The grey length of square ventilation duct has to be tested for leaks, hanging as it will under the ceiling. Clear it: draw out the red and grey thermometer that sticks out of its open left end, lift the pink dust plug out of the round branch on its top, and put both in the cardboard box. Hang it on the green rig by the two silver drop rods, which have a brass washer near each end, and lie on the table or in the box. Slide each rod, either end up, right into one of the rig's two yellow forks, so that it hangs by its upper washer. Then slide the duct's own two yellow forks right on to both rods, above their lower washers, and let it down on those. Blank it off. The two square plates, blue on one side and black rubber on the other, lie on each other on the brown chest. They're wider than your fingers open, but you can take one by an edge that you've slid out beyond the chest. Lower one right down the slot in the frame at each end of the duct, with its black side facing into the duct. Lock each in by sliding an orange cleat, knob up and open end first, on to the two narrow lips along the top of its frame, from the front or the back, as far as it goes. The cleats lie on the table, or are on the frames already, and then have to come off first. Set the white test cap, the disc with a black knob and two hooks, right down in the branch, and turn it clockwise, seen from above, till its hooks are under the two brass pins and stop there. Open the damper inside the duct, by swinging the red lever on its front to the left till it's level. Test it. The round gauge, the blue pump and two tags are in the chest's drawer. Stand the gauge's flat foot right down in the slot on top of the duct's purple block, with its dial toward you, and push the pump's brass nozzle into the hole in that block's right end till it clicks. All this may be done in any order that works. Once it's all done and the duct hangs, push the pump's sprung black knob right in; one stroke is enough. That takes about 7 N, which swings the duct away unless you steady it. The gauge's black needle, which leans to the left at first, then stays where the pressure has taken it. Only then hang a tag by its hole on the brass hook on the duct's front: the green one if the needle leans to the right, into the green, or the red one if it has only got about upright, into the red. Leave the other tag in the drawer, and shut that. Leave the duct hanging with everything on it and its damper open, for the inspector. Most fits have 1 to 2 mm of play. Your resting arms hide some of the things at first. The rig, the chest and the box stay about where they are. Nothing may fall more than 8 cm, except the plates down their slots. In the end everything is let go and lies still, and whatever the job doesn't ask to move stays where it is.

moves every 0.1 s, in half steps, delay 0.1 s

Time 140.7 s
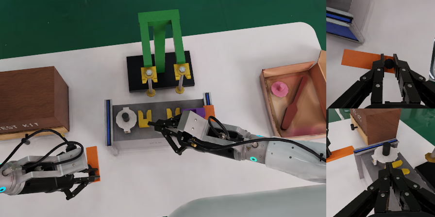C570 R487700311415536539539493592000e601639230 L457714279552585510528495404016e392608219

R436558476495512530500 L564454480506512501490
R451538484494506520500 L542466504508508501490
R463522485495500512500 L518474518506504501490
R480504496 L507486517
